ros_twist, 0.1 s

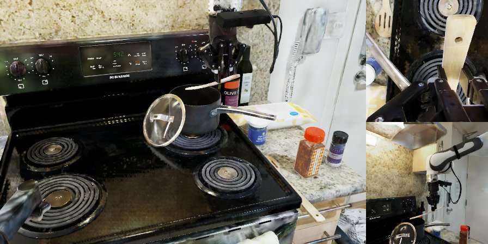R 576 -42 240, -10 2 -99, 11 99 0, 23. Camera -101 497 574, 75 -46 -48, -52 -85 0

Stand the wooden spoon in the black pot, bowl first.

twist: {linear: {x: 0.001, y: -0.003, z: -0.004}, angular: {x: -0.02, y: 0.01, z: 0.02}}
gripper: {position: 0.000}
